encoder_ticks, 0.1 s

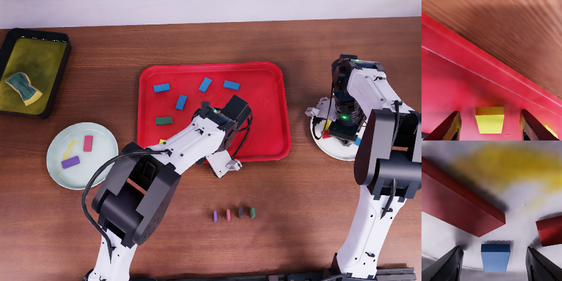R joints -8 129 95 -66 21 -63, 373 -356 19, -21 -34 -92, 84 -54 0, 46. L joints -39 123 85 -48 -23 102, 362 49 17, 29 26 -92, -66 75 1, 46. Camera 27 28 902, 36 -1 -93, -4 -100 0
1955,3520,3129,1301,2287,1332,46,1609,3450,3014,1507,1787,3204,46

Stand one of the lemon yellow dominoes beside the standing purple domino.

1952,3528,3133,1298,2282,1334,46,1609,3452,3010,1509,1788,3203,46
